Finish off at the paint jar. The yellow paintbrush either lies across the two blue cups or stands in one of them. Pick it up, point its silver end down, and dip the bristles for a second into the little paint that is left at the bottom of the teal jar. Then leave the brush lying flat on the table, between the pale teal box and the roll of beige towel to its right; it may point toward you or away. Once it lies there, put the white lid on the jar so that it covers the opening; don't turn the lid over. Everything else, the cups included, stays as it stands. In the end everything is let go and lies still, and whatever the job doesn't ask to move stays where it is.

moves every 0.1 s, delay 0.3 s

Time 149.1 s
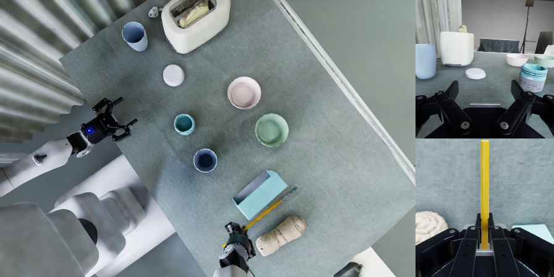C586 R527757188525595519440500580010e504646150 L434745292582506557443505582089e344706229

R500507500
R500505501
R500503500
hold
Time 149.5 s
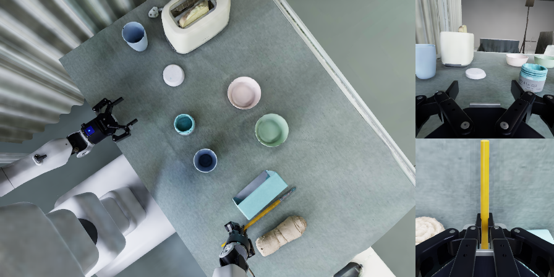C586 R528760187525595518441500581010e504649150 L434745292582506557443505582089e344706229

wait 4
R500500500500500500520 L503501503499500502500
R500500500500500500521 L506501507497500505500
R500500500500500500517 L514500515494500509500
L518501520493500512500
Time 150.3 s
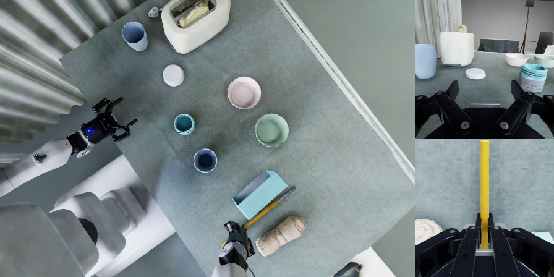C586 R527761187525595519441500580011e503649150 L434746292582507557443505582089e344706230

R499495499 L521499523493500513500
R498490499 L522499524492500514500e514502529
R497478497 L523498525492501514500e518501532
R496470495 L524498524492502514500
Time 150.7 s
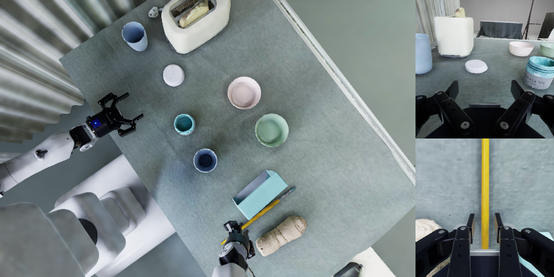C586 R527760188525595519440500580029e504649150 L439748297580525555442504581089e346707234

R495467494500500499507 L524498524491501514500
R493468493500500499507 L524498525492500514500
R489469491500500500519 L525497525492500514500
R487470489500500500516 L525498524492501514500
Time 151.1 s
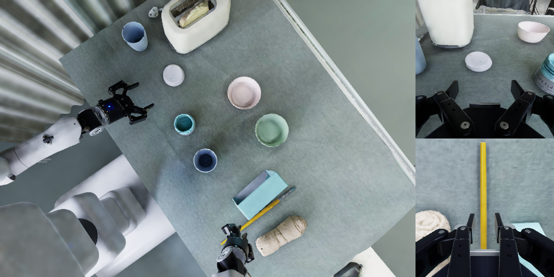C586 R525752186525595518440500580030e505642146 L447750306571550549442503582089e354707245

R485472488500500500526 L524497524492501513500
R487475489500500500518 L521497521493500511500
R491482492501500500511 L517495515496500507500
R493486494501501500518 L511496509498501504500
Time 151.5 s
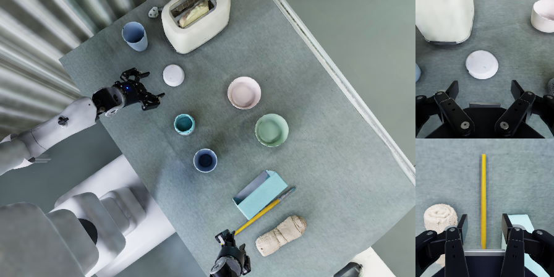C586 R520740183525595518440500580052e505631140 L455752315558571540442501581089e368705257

R492487493500501500516 L507499505498501503500
R493488494500500500510 L504500504
R495490495e498489499 L504499503499500502500
R496492496e498490501 L503499502
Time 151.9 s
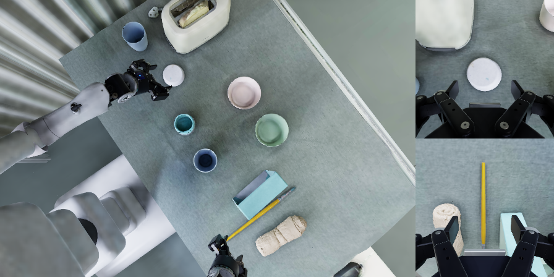C586 R515732180525595519440500580080e504625134 L460751320550579535442500582089e379701264

R496494497 L503498502
R496496497499501500507
R497496496499501500507
R497495497500500500505
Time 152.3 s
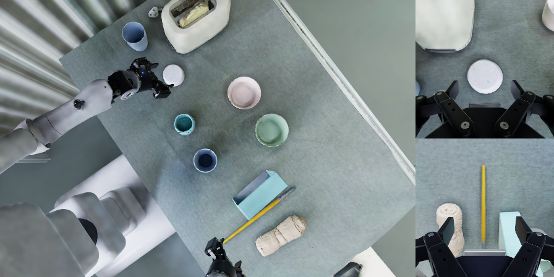C586 R514729178525595519440500580081e503622133 L461751321548581534442500582089e381700266

R497495497
R497496497
R498498498
hold
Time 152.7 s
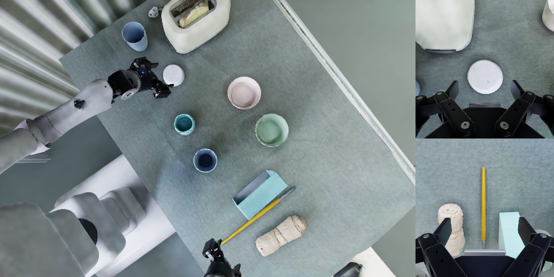C586 R513727177525595519440500580087e503620132 L461751321548581534442500582089e381700266

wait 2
L506505504
L512509508
L517513510
L518515511
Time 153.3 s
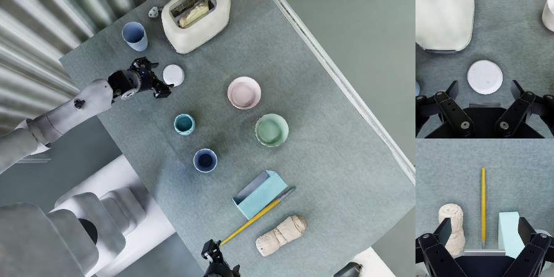C586 R512727177525595519440500580087e502620131 L462752322548581534442500582089e383699266

L512516507
L507515503
L502515500
L502512499
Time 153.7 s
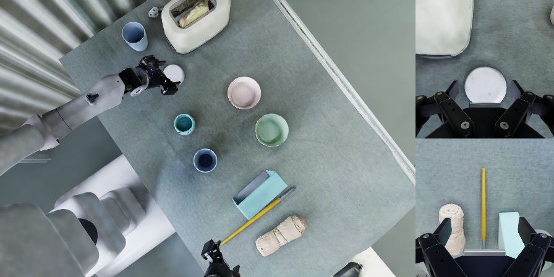C586 R512727177525595519440500580087e502620131 L468758326548581534442500582089e391695269

L501506499500500501495
L501501499500500501495
L501499500500500500490
L501499500500500500490
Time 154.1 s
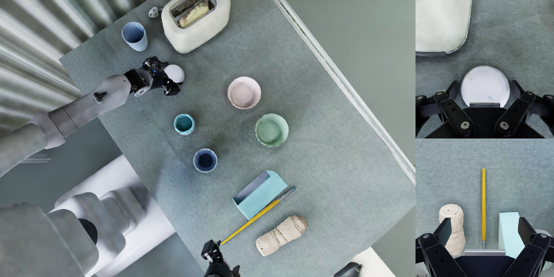C586 R512727177525595519440500580087e502620131 L468763326548581534442499582088e395693269

L500500500500500500490
L500501500500500500490
L500501500500500500495
L499501499500500500495
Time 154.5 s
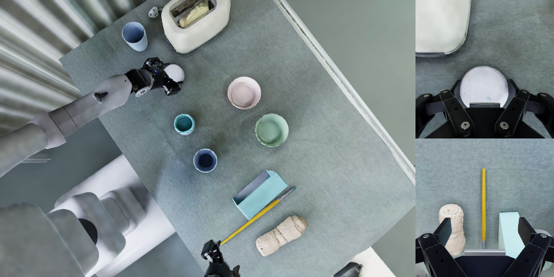C586 R512727177525595519440500580087e502620131 L468763326548581534442499582079e395692269

L499488499500500500495
L499476500500500500505
L499469503
L498470503
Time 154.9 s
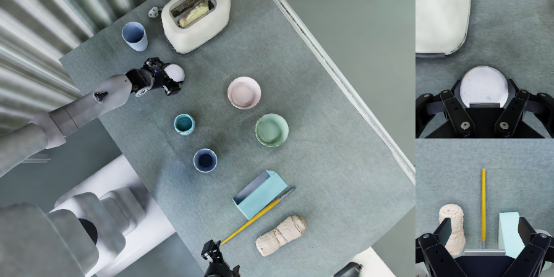C586 R512727177525595519440500580087e502620131 L469762326548581534443499582079e395693269

L498482502
L498495502
L498501501
L499500502
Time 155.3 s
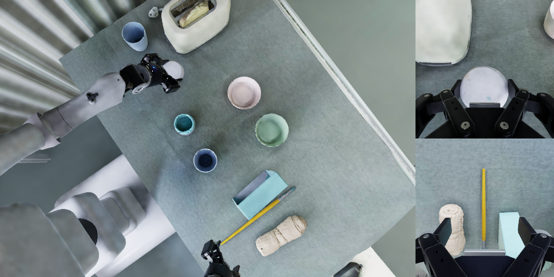C586 R512727177525595519440500580087e502620131 L469751325548581534443499582079e390695269

L499500502
hold
hold
hold
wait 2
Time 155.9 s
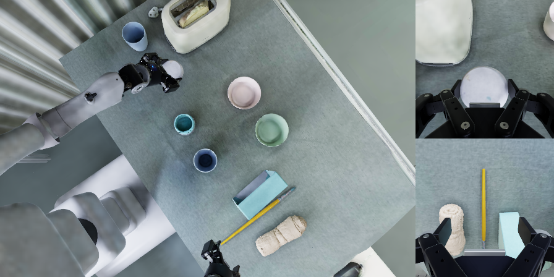C586 R512727177525595519440500580087e502620131 L468751326548581534443499582079e389695269

hold
L502488491500503500500
L505477482500506500500
L507473472500509500500
L508474465500511500500
L508485463500512500500
L508496463500511500500
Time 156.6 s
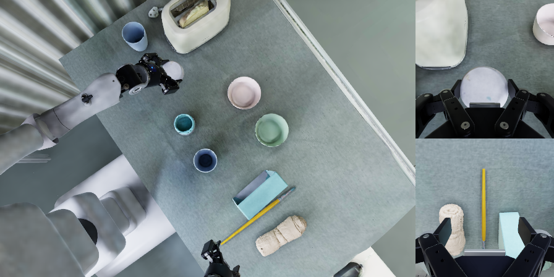C586 R512727177525595519440500580087e502620131 L470743320550581531448500585079e387696268

L508502462500511501500
L509502461500512500500
L508502463500512500500
L508503462499511501500
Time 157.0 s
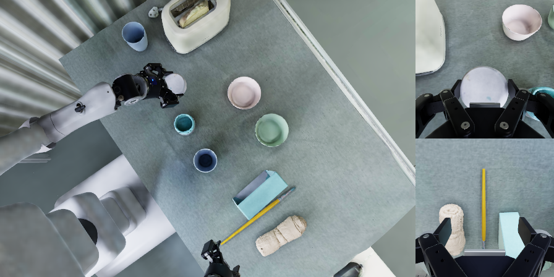C586 R512727177525595519440500580087e502620131 L473738308554581524460499592079e384699266

L509500463499512501500
L508498466500512500500
L505498477500508500500
L504503480500506500500
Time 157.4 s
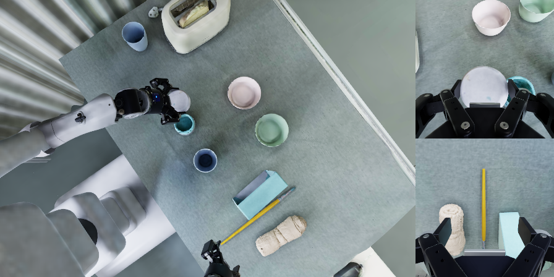C586 R512727177525595519440500580087e502620131 L477738292557581514477500597079e384700262

L504504481500506500500
L503504482500506500500
L503503487500505500500
L502505490
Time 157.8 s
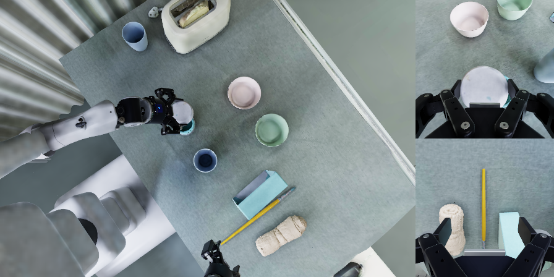C586 R512727177525595519440500580087e502620131 L479738284558581508487499599079e384701261

L501507493
L501507494
L501507494
L501507494
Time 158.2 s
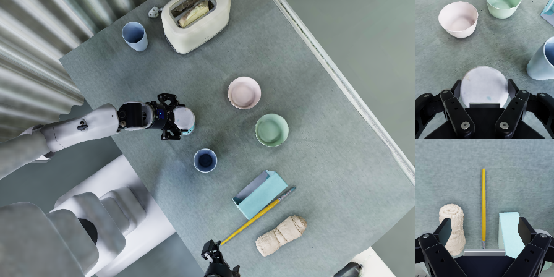C586 R512727177525595519440500580087e502620131 L480740281559580506491499600079e384701260

L500507494
L500506495
L500504496e499499503
L500502497e499499504
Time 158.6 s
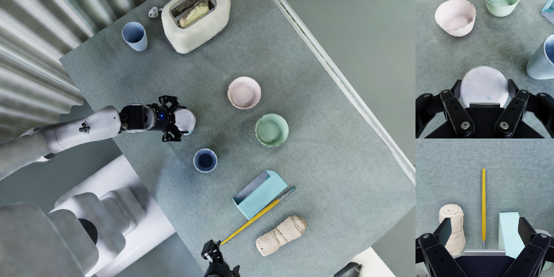C586 R512727177525595519440500580087e502620131 L480742280559581506491499600079e384702260

hold
hold
hold
hold
